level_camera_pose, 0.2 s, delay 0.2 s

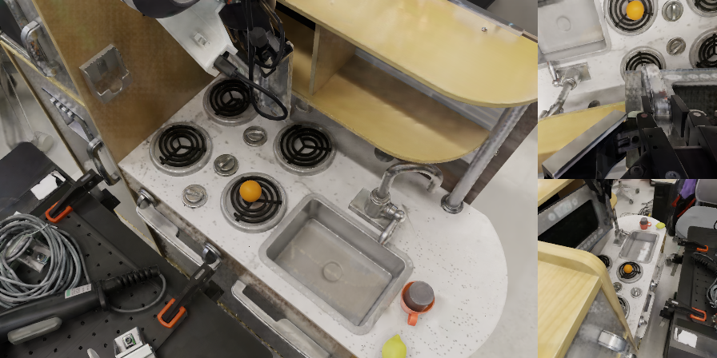R -11 546 501, 14 98 11, -62 0 78, 24. Camera 913, 0 87 50, 100 0 0
R497636375514598511438500578024

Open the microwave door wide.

R479636366519598508462500592000
